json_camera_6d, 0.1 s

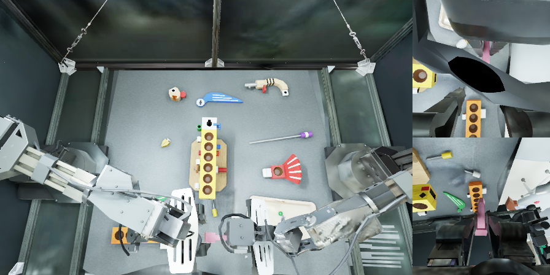R 56 243 583, -66 33 67, 0 90 -44, 11. L -5 214 541, 31 43 85, 5 88 -47, 38. Camera 828, 0 -32 -95
{"right": {"position": [0.056, 0.243, 0.583], "rotation": [0.751, 0.291, 0.593, 0.000, 0.898, -0.440], "gripper": 0.011}, "left": {"position": [-0.005, 0.214, 0.541], "rotation": [0.950, -0.184, -0.254, 0.046, 0.884, -0.466], "gripper": 0.038}}

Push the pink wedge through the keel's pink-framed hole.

{"right": {"position": [0.056, 0.243, 0.583], "rotation": [0.751, 0.291, 0.593, 0.000, 0.898, -0.440], "gripper": 0.000}, "left": {"position": [-0.006, 0.218, 0.542], "rotation": [0.948, -0.172, -0.267, 0.029, 0.884, -0.466], "gripper": 0.039}}
